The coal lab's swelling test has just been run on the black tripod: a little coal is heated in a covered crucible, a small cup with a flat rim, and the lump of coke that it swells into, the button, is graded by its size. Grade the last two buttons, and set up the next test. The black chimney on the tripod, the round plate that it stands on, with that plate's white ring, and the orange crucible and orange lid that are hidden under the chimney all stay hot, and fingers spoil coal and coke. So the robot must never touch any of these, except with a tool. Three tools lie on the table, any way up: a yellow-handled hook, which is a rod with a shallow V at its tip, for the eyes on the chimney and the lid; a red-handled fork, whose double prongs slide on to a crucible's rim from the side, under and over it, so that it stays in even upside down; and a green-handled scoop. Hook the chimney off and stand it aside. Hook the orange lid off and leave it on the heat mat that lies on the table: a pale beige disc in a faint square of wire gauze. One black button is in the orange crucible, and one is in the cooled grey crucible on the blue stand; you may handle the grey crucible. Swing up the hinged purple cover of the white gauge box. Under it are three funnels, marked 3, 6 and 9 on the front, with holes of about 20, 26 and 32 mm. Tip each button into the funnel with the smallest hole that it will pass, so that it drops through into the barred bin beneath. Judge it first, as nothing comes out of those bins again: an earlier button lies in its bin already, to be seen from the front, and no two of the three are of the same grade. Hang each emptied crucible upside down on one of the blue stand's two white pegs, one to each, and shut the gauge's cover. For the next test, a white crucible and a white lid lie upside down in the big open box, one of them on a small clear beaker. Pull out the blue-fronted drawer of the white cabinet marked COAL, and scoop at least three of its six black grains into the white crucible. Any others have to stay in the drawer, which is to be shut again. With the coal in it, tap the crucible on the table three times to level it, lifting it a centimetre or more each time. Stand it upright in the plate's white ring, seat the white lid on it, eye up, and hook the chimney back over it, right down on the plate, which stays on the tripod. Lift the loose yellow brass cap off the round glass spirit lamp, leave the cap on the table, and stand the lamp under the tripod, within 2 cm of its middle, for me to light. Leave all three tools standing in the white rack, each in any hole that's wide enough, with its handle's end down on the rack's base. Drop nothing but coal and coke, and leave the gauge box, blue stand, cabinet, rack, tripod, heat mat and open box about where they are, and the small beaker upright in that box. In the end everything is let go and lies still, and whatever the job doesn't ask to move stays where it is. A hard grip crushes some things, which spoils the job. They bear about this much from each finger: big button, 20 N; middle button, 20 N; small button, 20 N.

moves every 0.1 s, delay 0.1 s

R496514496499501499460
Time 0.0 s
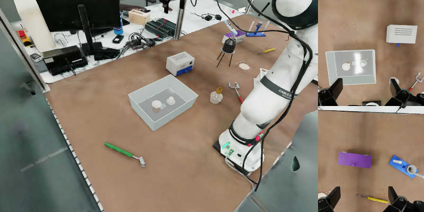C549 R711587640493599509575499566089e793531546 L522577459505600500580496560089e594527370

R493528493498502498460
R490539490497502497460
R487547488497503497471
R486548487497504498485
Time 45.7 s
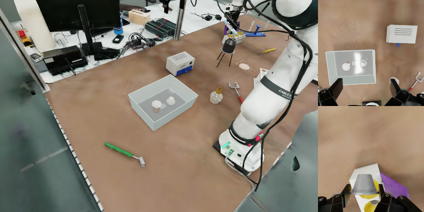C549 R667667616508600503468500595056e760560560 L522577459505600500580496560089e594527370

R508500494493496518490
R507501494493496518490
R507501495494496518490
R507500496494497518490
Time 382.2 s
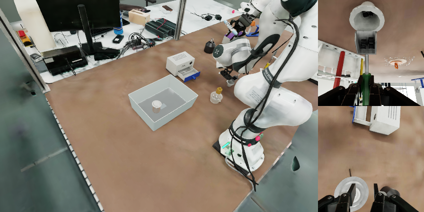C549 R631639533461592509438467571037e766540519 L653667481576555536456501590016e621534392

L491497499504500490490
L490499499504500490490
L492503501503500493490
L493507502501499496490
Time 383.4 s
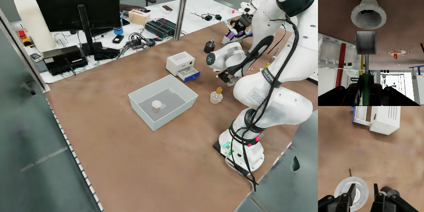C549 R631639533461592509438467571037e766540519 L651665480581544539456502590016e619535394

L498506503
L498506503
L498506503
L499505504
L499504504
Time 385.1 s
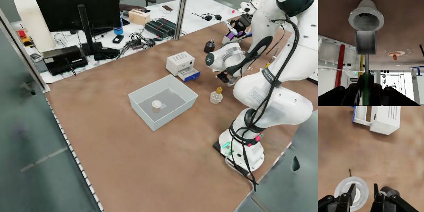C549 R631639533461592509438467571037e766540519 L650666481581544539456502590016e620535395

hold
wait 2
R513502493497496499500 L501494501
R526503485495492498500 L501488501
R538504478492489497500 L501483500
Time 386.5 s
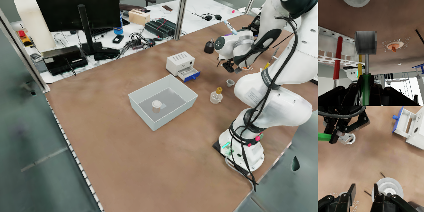C549 R654643518468593482417482554037e780532522 L655653484577552536462493592016e615529383

R542498471488480496500 L501494481521516506490
R540497472488479496500 L502492481522517505490
R535496473488478497500 L502491482523517503490
R531495473488478497500 L501490484523517503490
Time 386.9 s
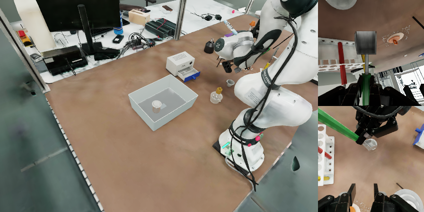C549 R664644510477591466408491537037e784530522 L656653481579550535477473593016e614529383

R524494474487478497500 L500491485524517503490
R518493475487478497500 L500493485524517503490
R508491478487477497500 L501494485524517503490
R498491479487477497500 L501496485523517503490
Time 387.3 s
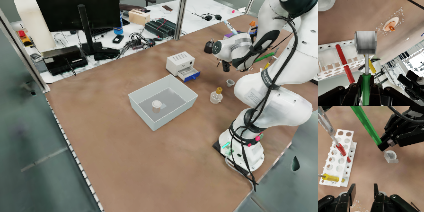C549 R673643502491586450401498513037e783530523 L658651478584543533494448585016e614529383

R488493481487477497500 L501497485523517503490
R482495482487477497500 L501498485523517503490
R482498487490484498500 L500499484524517503490
R485500492493491498500 L500498484524517503490
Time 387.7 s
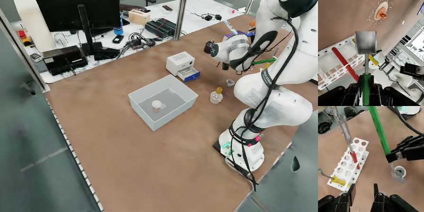C549 R672641497504581442400500493037e778533524 L660650476588537530505431572016e614530385

R490500496496496499500 L501498484524516503490
R495498497497498499500 L501497485524516503490
R498496498 L502496485524516502490
R498495498 L502496485524516502490
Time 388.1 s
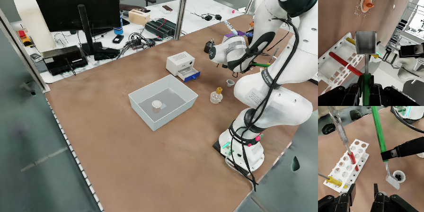C549 R669642496507580440401500488037e773535525 L662649473592530526515414548016e615531387

R499495499 L502496485525516502490
R499496499 L502496486525515502490
R499496499 L503496486525515501490
R499496499 L503495486525515501490
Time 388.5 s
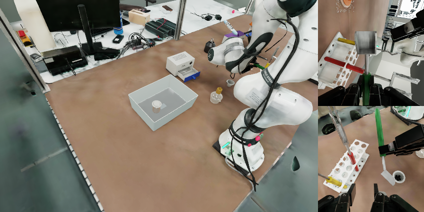C549 R669642496507580440401500488037e773535526 L663647470595524521520404522016e615532389

R499496499 L503495486525515501490
R499496499 L504495486525515501490
R498497500 L505495485525515500490
R498499500 L505495485525515499490
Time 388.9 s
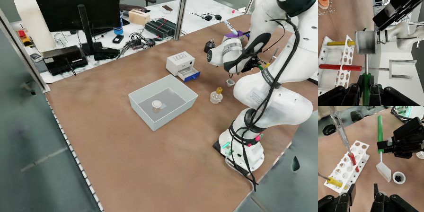C549 R669641496507579439401500488037e773535526 L665645468597519517520402497016e616533391

R498501500 L505495484525515499490
R499502499 L506495484525514499490
R499502499 L506495484525514498490
R499502499 L507494484525514497490
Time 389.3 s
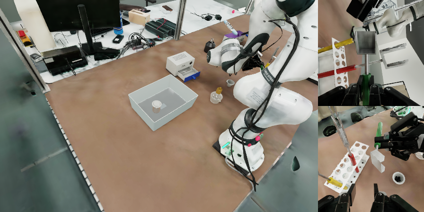C549 R669641496508579439401500488037e773536527 L667643465599513510516406469016e617534393

L507493483525514497490
L506493484525514497490
L507493483525513496490
L507492483525513495490
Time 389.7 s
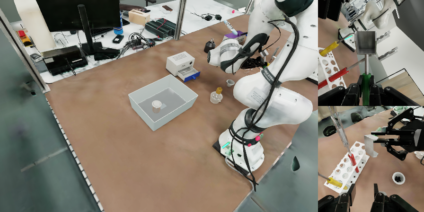C549 R669641496508579439401500488037e773536527 L670640461600507501506419442016e618535396

L507491482525513494490
L507491482525513494490
L507490483525513494490
L507490483525513493490
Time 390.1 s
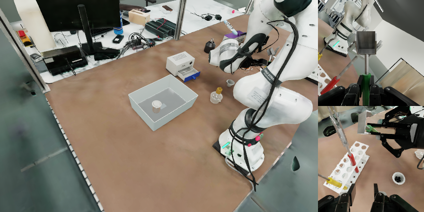C549 R669641496508578438401500488037e772536527 L673637458600501494496434425016e619537397

L507488482525513493490
L507488482525513492490
L508486482524513491490
L508485482524512490490
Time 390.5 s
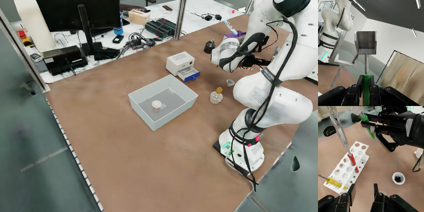C549 R669641496508578438401500488037e772536527 L677632454598494482482460410016e620538399

L508485482524512490490
L508486482524512490490
L504490486517510493490
L502499487514509494490
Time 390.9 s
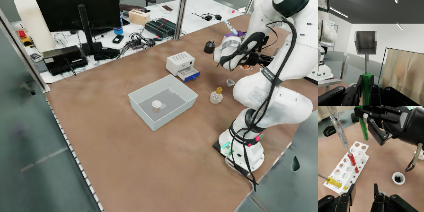C549 R669641496508578438401500488037e772536527 L681627451595489472471484406016e621539401

L501507488512508495490
L500511488511507496490
L499513490507506497490
L497513492504505499490
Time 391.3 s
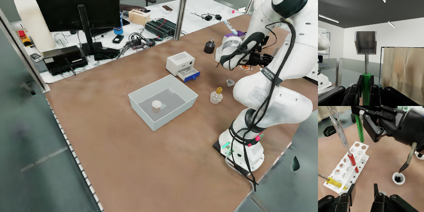C549 R669641496508578438401500488037e772536527 L682628450594487468467495406016e623541403

L495512493502505500490
L495511493502504500490
L495508493501504500490
L495505493501504500490
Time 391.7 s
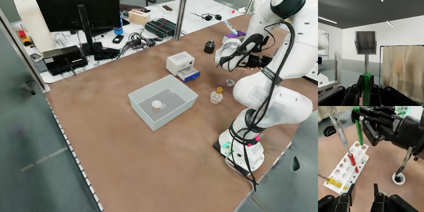C549 R669641496508578438401500488037e772536527 L682632449594487467467497406016e624543405

L495503493501504500490
L495501493501504500490
L495500493500504500490
L495500492500504500490
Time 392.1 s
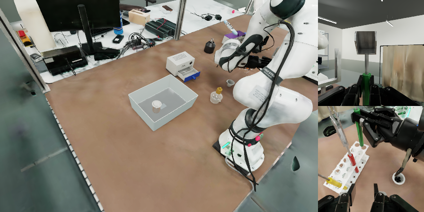C549 R669641496508578438401500488037e772536527 L682633450594487467466498406016e624544406

L495500492500504500490
L495500492500504500490
L495500492500504500490
L496500493500504500490
L496500495501503500490
L497500497
L499500497
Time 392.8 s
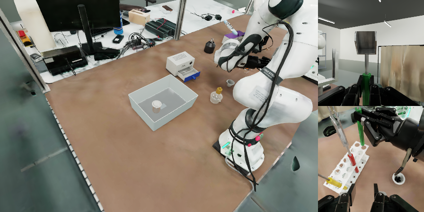C549 R669641496508578438401500488037e772536527 L681633448593487465464498407016e623544407

L499500497
L500500497
L499500497
L499500497
L499500497
L499500497
L499500497
L499500498
hold
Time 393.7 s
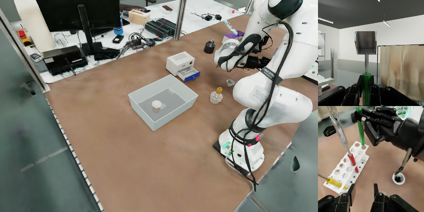C549 R669641496508578438401500488037e772536527 L681633448592487464463498407016e623544407

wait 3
L502502501501500502490
L503504502503500503490
L503505502503500503490
L503505502502500503490
L502504501501499503490
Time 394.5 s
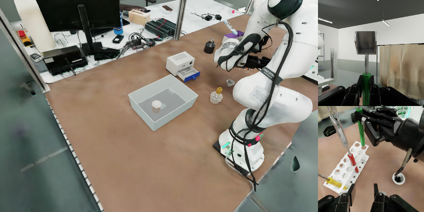C549 R669641496508578438401500488037e772536527 L681633448592488463463499407016e623544407

L502504501501499503490
L502504501501499503490
L502504501501499503490
L502504501501499503490
L502504500
L502503500
L502503500
L502503500
L502503500
L502503500
L502502500
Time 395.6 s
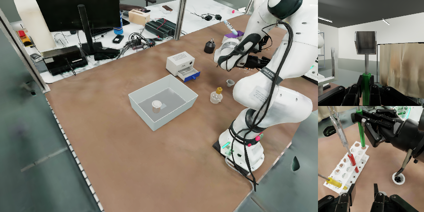C549 R669641496508578438401500488037e772536527 L681634448592489463463500407016e623544407

L503500499
L502498498
L502498498
L502497499
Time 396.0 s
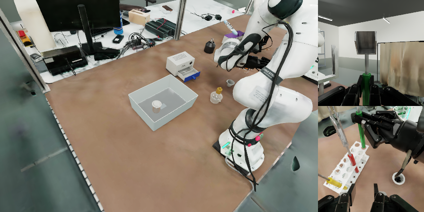C549 R669641496508578438401500488037e772536527 L681635449593491463463500407016e623544407

L502497499
L502497499
L502497499
L502497499
L501497499
L501497499
L500498499
hold
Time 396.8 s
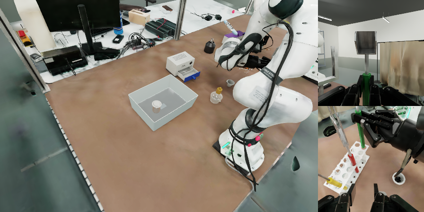C549 R669641496508578438401500488037e772536527 L682634449593491463463500407016e623544406

L499500498
L499500498
hold
hold
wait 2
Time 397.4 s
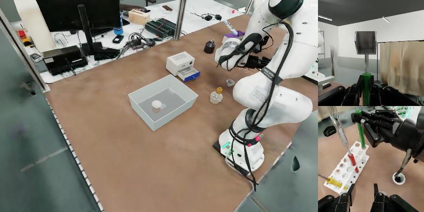C549 R669641496508578438401500488037e772536527 L682634448593491463463500407016e623544406

hold
hold
hold
hold
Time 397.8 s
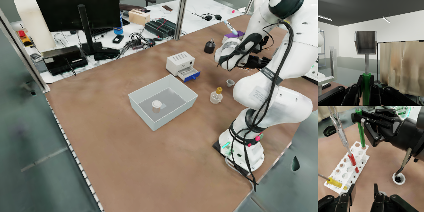C549 R669641496508578439401500488037e772536527 L681634448593491464463499407016e623544406

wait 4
L501502501
L501504501
L500507501
L500509501
L500511501
L501513501
L501514501
L501516502
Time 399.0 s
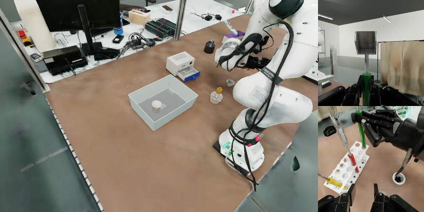C549 R669641496508578439401500488037e772536527 L681635448593492464464499407016e623544406

L501517502
L501518502
L502516503e500513515
L502513503e499512514
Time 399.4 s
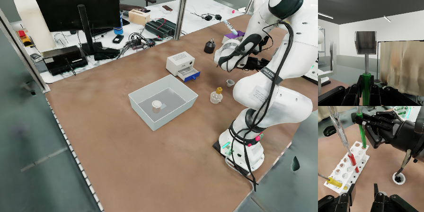C549 R669641496508578439401500488037e772536527 L681637448593492464464498407016e624544407

L502511504502501497490
L500509504502501497490
L499508505502500497490
L499508505502500497490
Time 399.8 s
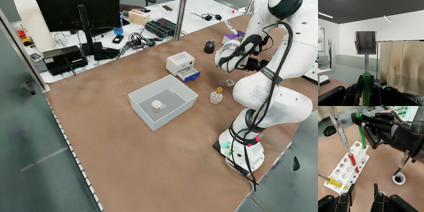C549 R669641496508578439401500488037e772536527 L682638447593492464464497407016e624545407

L499508505502500497490
L500508504502501497490
L500508504502501497490
L500508504
L500507504
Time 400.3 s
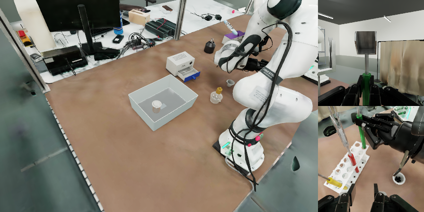C549 R669641496508578439401500488037e772536527 L682638447593492464464498407016e623545408

L500506504
L499504503
L499502502
hold
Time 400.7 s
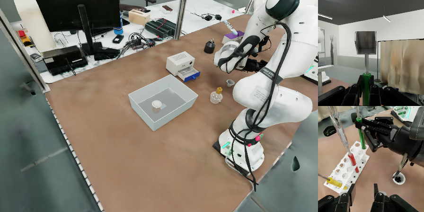C549 R669641496508578439401500488037e772536527 L682641448593492464463499407016e623547409

L499497500
L499496500
L499496500
L499497499
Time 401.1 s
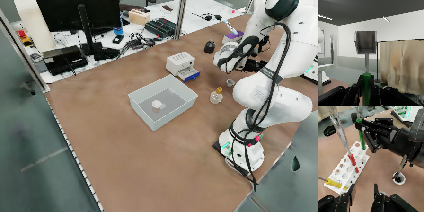C549 R669641496508578439401500488037e772536527 L682641449593491463463500407016e624547410

L499498499
L499498499
hold
hold
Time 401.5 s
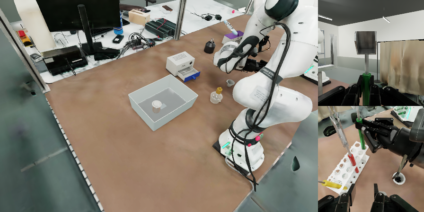C549 R669641496508578439401500488037e772536527 L682640449593491463463500407016e624547410

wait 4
L500505499
L500510499
L500515499
L500519499
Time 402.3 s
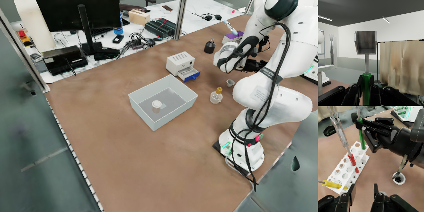C549 R669641496508578439401500488037e772536527 L682641448593491463463500407016e624548411

L500520500
L501520501
L501520501
L501519501e497512512
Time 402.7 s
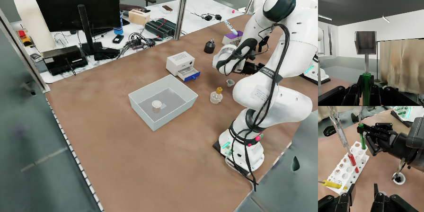C549 R669641496508578439401500488037e772536527 L681646448592491463463500407016e625551413

L501518502e495512511
L501518502
L500515502
L500516501
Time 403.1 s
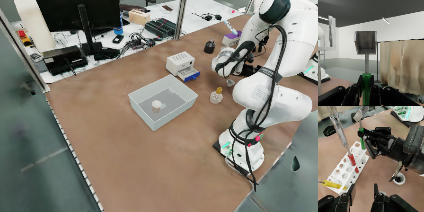C549 R669641496508579439401500488037e772536527 L681650448592489463463500407016e624554416

L501516500
L502516500
L502516500
L502516500e494506506
